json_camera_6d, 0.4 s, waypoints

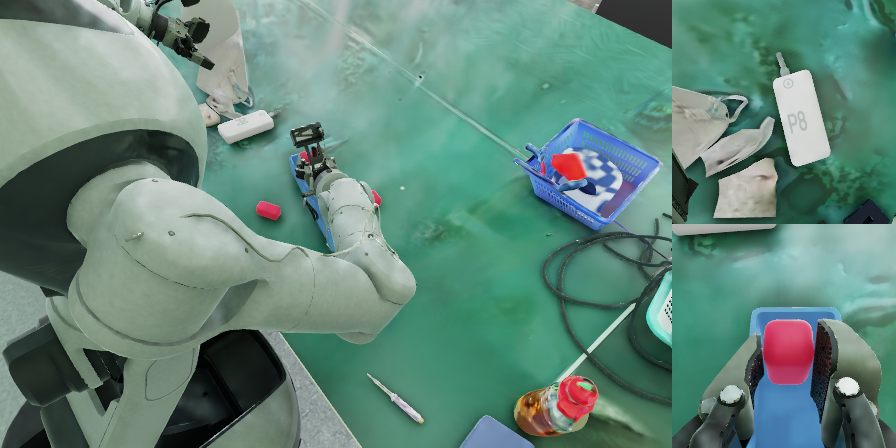R -71 -164 1049, -38 -52 77, 91 -33 23, 30. L -300 -418 1030, 78 17 61, 26 79 -56, 121. Camera 847, 0 -58 -82
{"right": {"position": [-0.071, -0.164, 1.049], "rotation": [-0.132, -0.789, -0.600, 0.914, -0.331, 0.235], "gripper": 0.030}, "left": {"position": [-0.300, -0.418, 1.030], "rotation": [0.573, -0.592, -0.566, 0.265, 0.788, -0.556], "gripper": 0.121}}

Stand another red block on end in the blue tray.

{"right": {"position": [-0.075, -0.168, 1.058], "rotation": [-0.133, -0.788, -0.601, 0.913, -0.333, 0.235], "gripper": 0.027}, "left": {"position": [-0.300, -0.418, 1.030], "rotation": [0.573, -0.592, -0.566, 0.265, 0.788, -0.556], "gripper": 0.121}}
